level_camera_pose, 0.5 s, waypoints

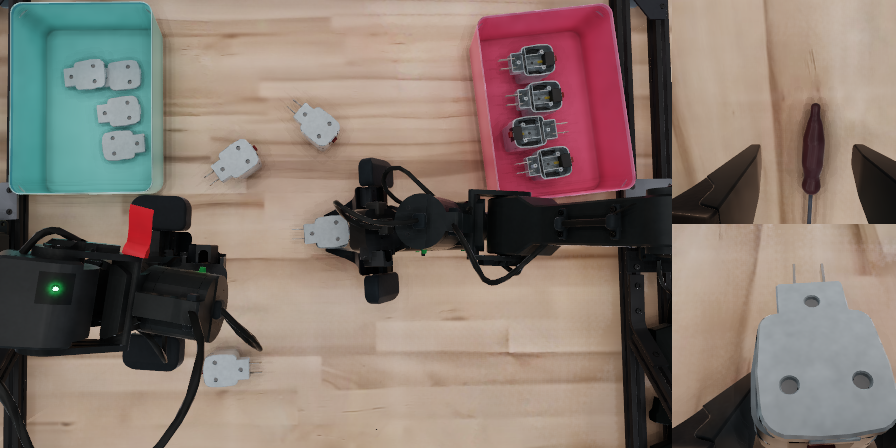R 12 676 13, -82 57 -4, -5 0 100, 42. L -173 602 -43, 12 99 -1, -4 0 -100, 38. Camera 700, 2 100 4, 100 -2 0
R503669253418557496495500600042 L457651239512599499496500400038

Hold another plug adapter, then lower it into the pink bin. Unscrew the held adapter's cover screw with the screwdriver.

R503669253418557496495500600035 L489644251561579507512500401058
